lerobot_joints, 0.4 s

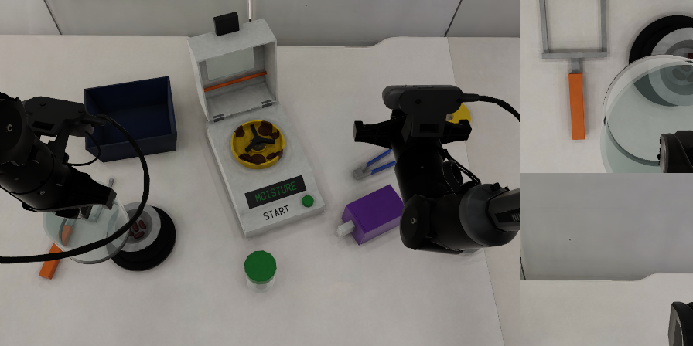R joints 25 107 -35 32 -60 -14, 422 -180 181, 97 2 -23, 2 -100 1, 0. L joints -11 81 -48 -2 52 3, 256 240 168, 12 -4 -99, -21 -98 2, 18. Camera 3 7 713, 49 1 -87, 1 -100 0
{"right_j1.pos": 25.3, "right_j2.pos": 107.2, "right_j3.pos": -34.9, "right_j4.pos": 32.0, "right_j5.pos": -60.3, "right_j6.pos": -13.6, "right_grip.pos": 0, "left_j1.pos": -11.1, "left_j2.pos": 81.1, "left_j3.pos": -48.0, "left_j4.pos": -2.4, "left_j5.pos": 52.3, "left_j6.pos": 2.6, "left_grip.pos": 18}

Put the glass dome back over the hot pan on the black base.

{"right_j1.pos": 25.3, "right_j2.pos": 107.2, "right_j3.pos": -34.9, "right_j4.pos": 32.1, "right_j5.pos": -60.3, "right_j6.pos": -13.6, "right_grip.pos": 0, "left_j1.pos": -18.1, "left_j2.pos": 86.2, "left_j3.pos": -54.2, "left_j4.pos": -0.9, "left_j5.pos": 53.1, "left_j6.pos": 0.6, "left_grip.pos": 12}
